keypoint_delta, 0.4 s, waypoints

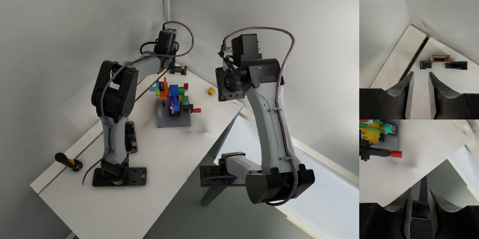R 153 595 401, -15 86 49, 98 6 20, 25. L -43 746 688, 11 63 77, 99 0 -14, 22. Camera 837, 1 88 47, 100 -1 0

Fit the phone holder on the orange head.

R500500500496500499504501501 L503502502494499501502499499
